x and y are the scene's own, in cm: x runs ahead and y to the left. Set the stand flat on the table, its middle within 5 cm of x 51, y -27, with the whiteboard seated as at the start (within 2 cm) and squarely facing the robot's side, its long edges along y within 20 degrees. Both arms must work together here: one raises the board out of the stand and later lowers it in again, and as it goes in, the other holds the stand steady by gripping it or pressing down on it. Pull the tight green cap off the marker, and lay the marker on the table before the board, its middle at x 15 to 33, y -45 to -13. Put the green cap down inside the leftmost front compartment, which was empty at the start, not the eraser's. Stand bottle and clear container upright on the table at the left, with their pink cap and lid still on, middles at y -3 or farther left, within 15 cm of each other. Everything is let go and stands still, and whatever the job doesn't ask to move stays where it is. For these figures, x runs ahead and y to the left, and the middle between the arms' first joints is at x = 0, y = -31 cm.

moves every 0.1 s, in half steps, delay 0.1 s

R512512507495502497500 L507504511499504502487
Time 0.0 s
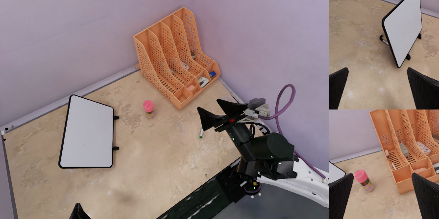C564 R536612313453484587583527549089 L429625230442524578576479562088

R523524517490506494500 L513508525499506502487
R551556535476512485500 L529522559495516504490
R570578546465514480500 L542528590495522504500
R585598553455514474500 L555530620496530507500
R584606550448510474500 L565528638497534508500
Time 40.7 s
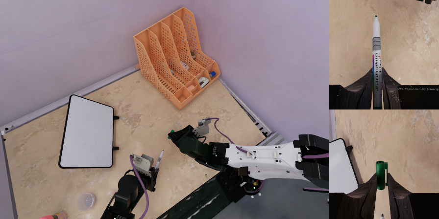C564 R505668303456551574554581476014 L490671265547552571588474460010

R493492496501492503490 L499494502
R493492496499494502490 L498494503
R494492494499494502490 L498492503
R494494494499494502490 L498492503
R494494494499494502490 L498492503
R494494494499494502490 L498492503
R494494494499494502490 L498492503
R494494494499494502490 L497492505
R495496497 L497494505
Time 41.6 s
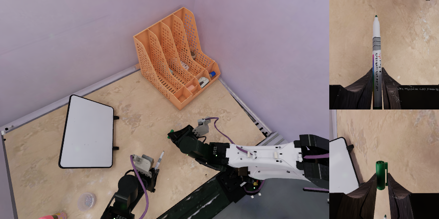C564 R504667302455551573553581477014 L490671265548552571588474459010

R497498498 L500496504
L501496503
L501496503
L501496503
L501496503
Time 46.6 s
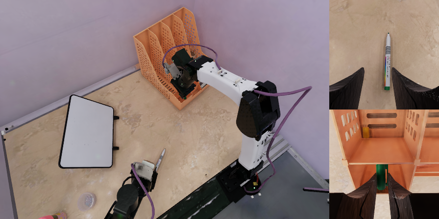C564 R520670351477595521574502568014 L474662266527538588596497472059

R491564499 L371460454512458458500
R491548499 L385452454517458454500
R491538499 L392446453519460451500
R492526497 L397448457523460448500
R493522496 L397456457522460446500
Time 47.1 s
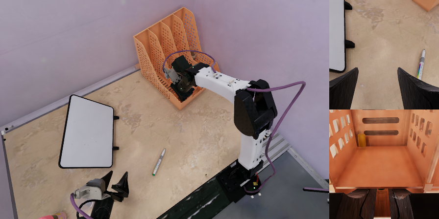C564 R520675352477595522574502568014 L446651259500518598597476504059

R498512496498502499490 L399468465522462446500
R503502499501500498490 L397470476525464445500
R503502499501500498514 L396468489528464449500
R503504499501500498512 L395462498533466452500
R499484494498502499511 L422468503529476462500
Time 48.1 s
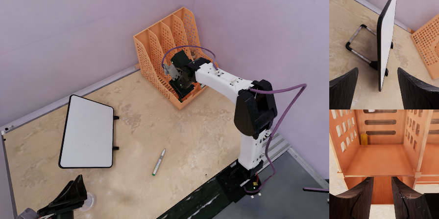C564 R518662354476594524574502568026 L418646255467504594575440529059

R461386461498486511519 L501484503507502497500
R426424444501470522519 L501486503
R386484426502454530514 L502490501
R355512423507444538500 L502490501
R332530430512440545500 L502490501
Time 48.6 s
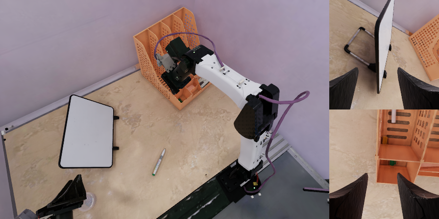C564 R506654347464591521562507578044 L418646255467503594575440528059

R317532442516438553500 L502490501
R304524450519436559500 L502490501
R301522453522436563500 L502490501
R296526452520434562500 L502490501
R298532449520434562500 L502490501
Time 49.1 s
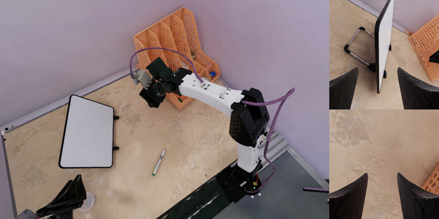C564 R471663336432573508523511597044 L418646255467503594575440528059

R308530445518434558500 L502490501
R317520446518436558500 L501492503
R354496465517450551500 L499492502
R390478483516464543500 L499492502
R433466493511478531500 L499492502
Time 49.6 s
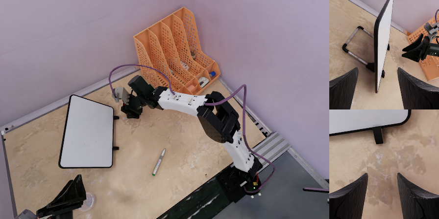C564 R448673329418557491493507600044 L418646255468503595574438527059

R456462498508486524500 L499492502
R470472495504490517500 L499492502
R476480492501492513500 L499492502
R482486491501492510500 L499492502
R482486491499492509500 L499492502
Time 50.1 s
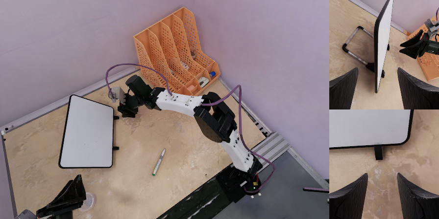C564 R444670330415551490490503599044 L418645255468503595574438527059

R484488492500492507500 L499492502
R484490492500494507500 L499494502
R484490492500494507500 L499496502
R484490492500494507500 L498496503
R484490492500494507500 L498496503
R484490492500494507500 L498496503
R484490492498494506500 L498496503
R484490492498494506500 L498496503
R485490493498494506500 L499496502
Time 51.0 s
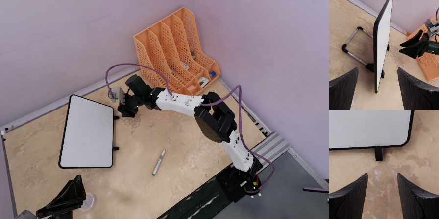C564 R444669330414551489489502599044 L418645255468502595574438526059

R489494491498496506500
R489496491500496504500
R489496491500496504500
R492498490
R492498490
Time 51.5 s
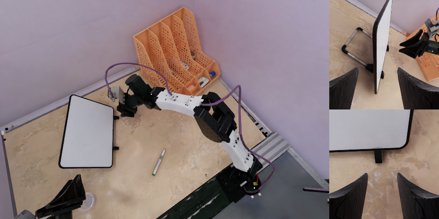C564 R443669330414550489489502599044 L418645255468502595574438526059

R492498490
R492498490
R492498490
R492500490
R494500491
R494500491
R494500491
R494500491
R486508489
R478516486496496502500
R462538485496498502500
R450554485496502500500
R447560486
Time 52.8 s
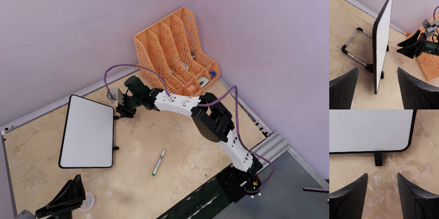C564 R440673329414549488487502599044 L418645255468502595574438526059

R449558487496504500500
R458544495
R464530501498506503500
R476528501497506501500
R485530498497506498500
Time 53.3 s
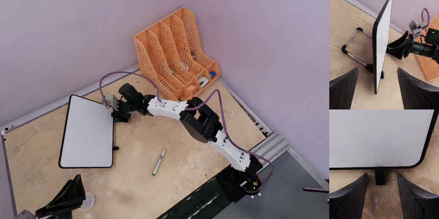C564 R432681328413548488487501599044 L418645255468502595574438526059

R493530496496504495500
R498530492494504494500
R500528488496500495500
R502524485498494496500
R502526485498496496500
R502526485496496495500
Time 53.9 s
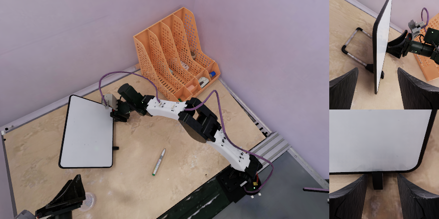C564 R431681328412547488487500599044 L418645255468502595574438526059

R502526485496496495460
R502526485496496495460
R503526488496496495468
R505526489497498493487
R505526489497498493487
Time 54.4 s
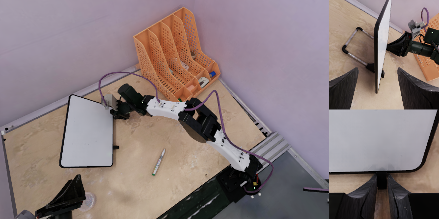C564 R431681328412546487486500599014 L418645255468502595574438526059

R505526489497498493487
R505520489497498493490
R505514489497498493490
R504514490497498493490
R504514490497498493490
R504514490497498493490
R504514490497500493490
R504514490496500495490
R504514490496500495490
R504514490496500495490
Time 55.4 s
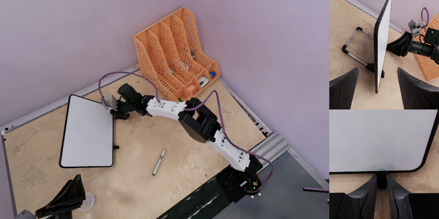C564 R431681328412547487485500599014 L418645255468502595574438526059

R504514490496500495490
R504514490496500495490
R504514490496500495490
R504514490496500495490
R504514490496500495490
R504512490496500495490
R502506497499500497490 L501504513499500502500
R499500502500500500490 L501508524498500503500
L504518550497504508500
L508520566500508514500
L511518580505518515500
R500500500 L513508584509526515500
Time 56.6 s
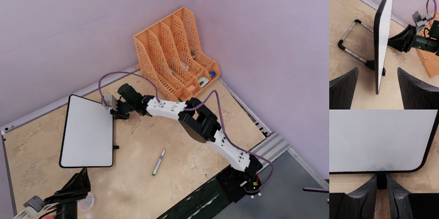C564 R431681328413547487485500599014 L420654265475509596575439525059

L508490578515524514500
L510482570516524515500
L514480549516520512500
L515486533511516509500
L514486516507512507500
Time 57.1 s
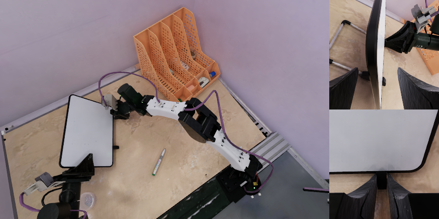C564 R431681328413547487485500599014 L419655276484505599579441515059

L515488507506508506500
L503490499503504502500
L494494494504500498500
L494496494502500497460
L498496496502500497460
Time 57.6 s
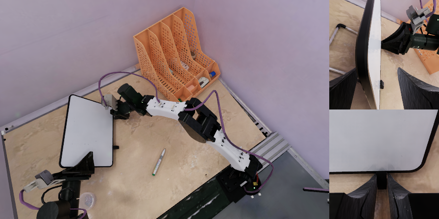C564 R431681328413547487485500599014 L419654277486502599580441513035

L500498496502500497460
L502498497502500497479
L502498497502500497483
L502500497501500498495
L500500496501500498495
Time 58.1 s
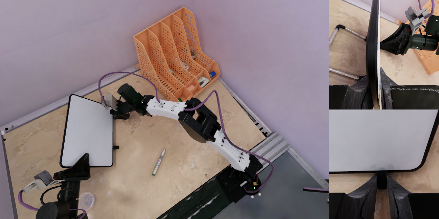C564 R431681328413547487485500599014 L419653277487502599580441512005

L500500496501500498495
L507492497499502502495
L513486499498504506495
L504466498503502511495
L492448495506498513495
L485426493510498518495
L483406497513496520495
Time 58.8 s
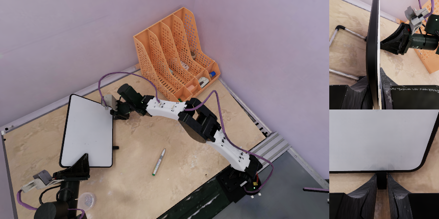C564 R431681327413547486484501599014 L420652277487504599581443513005

R500500504 L483386497516498520495
R500500507 L487368499519498522495
R507502507502506501490 L490366501519502519495
R516502508502510501490 L496374502515508517495
R534504510502522501490 L494412513511520509495
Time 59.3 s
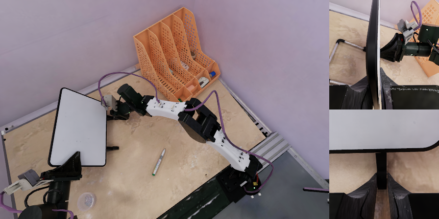C564 R431681327412545486485500599014 L417636277487500599585448511005

R555502511499532497490 L492448521504528505495
R571504514499540494490 L496466528503538502495
R576504515499546494490 L500472533502544501495
R576502517500548496490 L511468535504548500495
R578502518500550496490 L515458536510550504495
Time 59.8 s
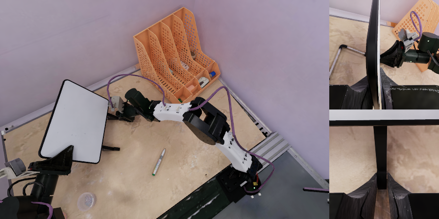C564 R440681327411545502503500600014 L413635282504505600584445499005

R580502520500552496490 L520456539511552505495
R580502522500552496490 L524462541511552502495
R582502523500554496490 L532466544509554501495
R581502525500554496490 L540470546507554500495
R582502523500556496490 L541470547506554499495
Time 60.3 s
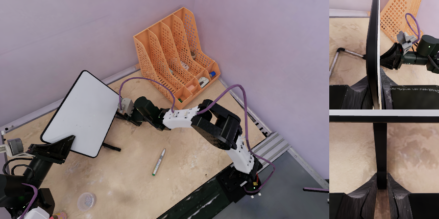C564 R451681326414545524527500596014 L413634292531502595580445475005

R582502523500556496490 L543472548504554498495
R582502523500558496490 L543476548501554498495
R582502523500558496490 L540482546499552497495
R582502523500560496490 L533484545499548497495
R583502522502560494490 L527486543499546497495
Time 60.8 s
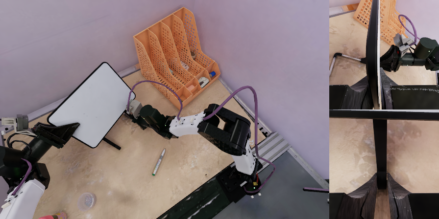C564 R461681325424545547553500585014 L417632306559500580568447450005

R579502521500556493490 L524494534499540497495
R577502520500550493490 L520502524497536498495
R566502523500540493490 L524522503493526496495
R558502520500530493490 L528534489493518496495
R547500520502522494490 L523530482494510494495
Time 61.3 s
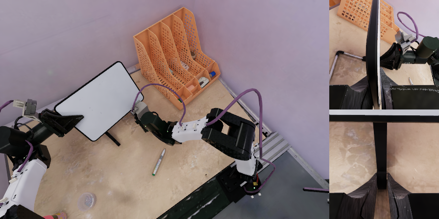C564 R466681326434545560567500574014 L419636310572500570559447439005

R542498519502518494490 L518526483496506495495
R539498517502514494490 L513516487496504495495
R538498515502512494490 L511508490
R536498513502512494490 L510502492
R536498513502512494490 L509502494495502497495
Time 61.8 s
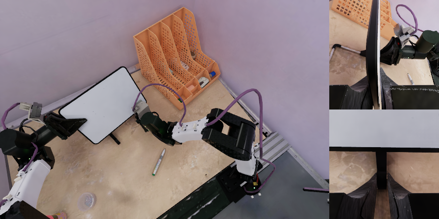C564 R466681326435545561569500573014 L420638309573500568558448438005

R536498513502512494490 L509504494493502496495
R536498513502512494490 L509504494493502496495
R536498513502510494490 L509504494493500496495
R530498512502508494490 L508502495
R524498510502506494490 L508502495
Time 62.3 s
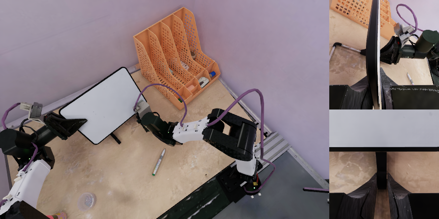C564 R468681326437545563570500571014 L420638309573500568557447438005

R522498507502506494490 L508500495
R522498507502506494490 L508500495
R524498508502506494490 L508500495
R522498509502506494490 L508500495
R522498509502506494490 L508500495
R522498509502506494490 L508500495
R522498509502506494490 L508496495
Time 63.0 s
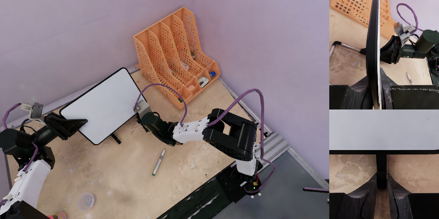C564 R468681326437545563570500571014 L420639308573500568557444439005

R522498509502506494490 L506490499
R524498508502506494490 L504486500
R524498508502506494490 L504484500
R521498508502506494490 L504482500
R518498509502504494490 L503482499
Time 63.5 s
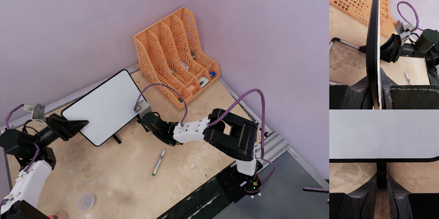C564 R468681326437546563571500570014 L420640308573501568556443440005

R516498508503504495490 L503484499
R516498508503504495490 L503484499
R516498508503504495490 L503482499
R516498508503504495490 L502482501
R516498508503504495490 L502482501505500503495
R515498507503504495490 L502482501
R512498507 L502482501505500503495
R507500507 L502482501505500503495
R507500507 L502482501505500503495
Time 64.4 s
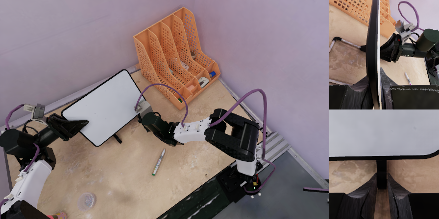C564 R470680327439546564572500569014 L420641308573501568556443440005

R506500506 L502482501
R506500506 L502482501
R507500507 L502484501
R506500506 L502484501
R506500506 L500484500
R506500506 L500484500
R506500506 L500486500
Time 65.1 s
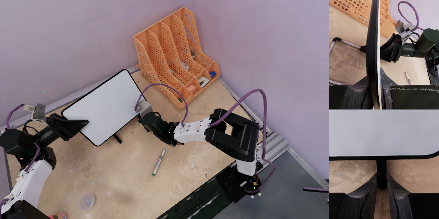C564 R470680327439546564572499569014 L421640308574500568556444439005

R507500507 L500486500
R506500506 L500486500
R506500506 L500486500
R502500504501500498490 L495490504507500504495
R500500500500500500490 L487494509510498506495
L476508516517498511495
L464524520521498516495
L461546518517498511495
L459574512508498505495
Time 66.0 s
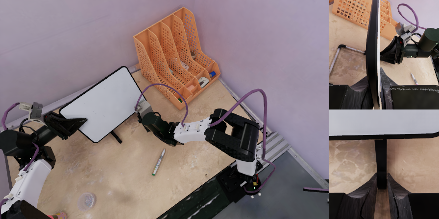C564 R470680327439546564572499569014 L419637310574498568560456433005

L473602497499500497495
L480608487497498493495
L482602487500492496495
L482600487502488497495
L483592489503484499495
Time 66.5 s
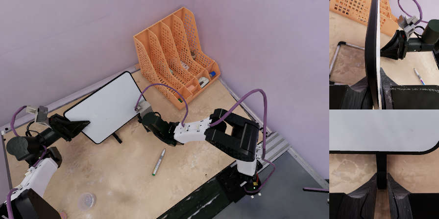C564 R470680327439546564572500569014 L421646308576497565556453432005

L482582495506482502495
L486570500503480502495
L489554507502480504495
L491544514498478506495
L497540512497482512495
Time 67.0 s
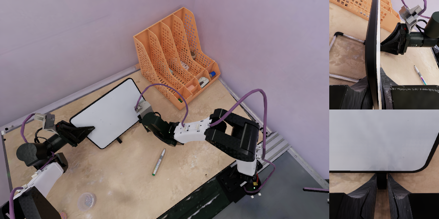C564 R470680327439547564572500569014 L423651305574498568558451435005

L493540512497482512495
L490540512497484512495
L485542512497484508495
L481544512495484504495
L483550508494490501495
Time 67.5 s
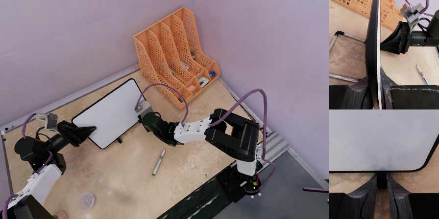C564 R470680327439547564572500569014 L424651305573501568560453435005

L488554504492496497495
L484546507492498495495
L480540509491498492495
L479538511489498491495
L478536512489498491495
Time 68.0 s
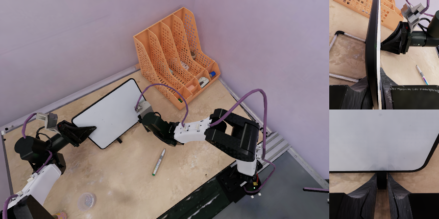C564 R470680327439546564572500569014 L424651306574501567559451436005

L482536510491498492495
L483536508493498493495
L484536507493498496495
L485536505493498496495
L487536506493498496495
